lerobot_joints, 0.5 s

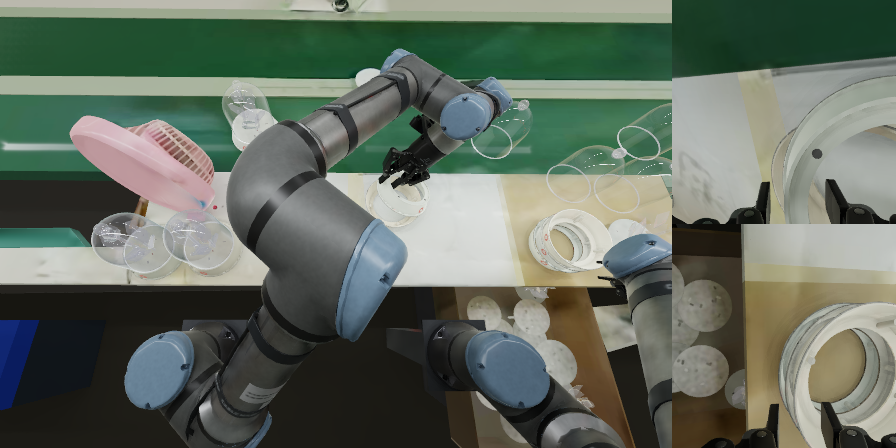R joints -137 -73 -139 -47 101 224, 186 -620 130, 27 -1 -96, 96 1 27, 32. L joints -131 -137 -60 -107 107 -39, 438 -146 77, -21 56 -80, -18 -83 -53, 40. Camera 77 2 758, 33 -1 -94, 0 -100 1
{"right_j1.pos": -136.6, "right_j2.pos": -72.9, "right_j3.pos": -139.2, "right_j4.pos": -46.6, "right_j5.pos": 101.3, "right_j6.pos": 223.5, "right_grip.pos": 36, "left_j1.pos": -130.8, "left_j2.pos": -136.8, "left_j3.pos": -60.3, "left_j4.pos": -106.6, "left_j5.pos": 106.7, "left_j6.pos": -39.4, "left_grip.pos": 46}

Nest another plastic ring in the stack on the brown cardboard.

{"right_j1.pos": -136.6, "right_j2.pos": -72.9, "right_j3.pos": -139.2, "right_j4.pos": -46.6, "right_j5.pos": 101.3, "right_j6.pos": 223.5, "right_grip.pos": 36, "left_j1.pos": -130.7, "left_j2.pos": -136.7, "left_j3.pos": -60.1, "left_j4.pos": -106.7, "left_j5.pos": 106.7, "left_j6.pos": -39.4, "left_grip.pos": 0}
